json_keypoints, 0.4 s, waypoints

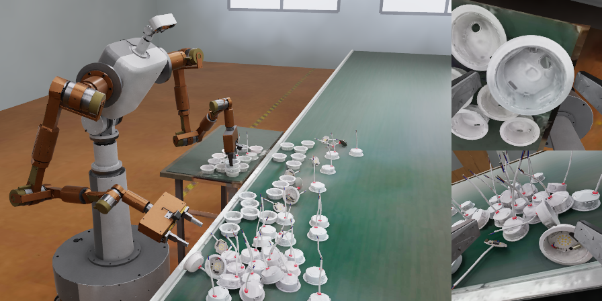R 427 -459 108, 93 0 -37, -11 -96 -27, 84. L 284 335 49, 8 2 -100, 19 -98 0, 84. Camera 991 -1671 874, -33 88 -34, 94 35 0
{"right": {"points": [315.5, -459.5, 153.0, 432.4, -409.6, 122.5, 421.3, -509.1, 94.4]}, "left": {"points": [273.5, 333.5, 168.4, 293.3, 284.6, 48.8, 273.8, 386.4, 48.9]}}

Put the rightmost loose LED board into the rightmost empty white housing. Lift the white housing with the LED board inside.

{"right": {"points": [315.5, -459.5, 153.0, 432.4, -409.7, 122.4, 421.4, -509.1, 94.5]}, "left": {"points": [274.1, 334.4, 194.9, 294.5, 284.4, 75.8, 274.9, 386.5, 75.0]}}
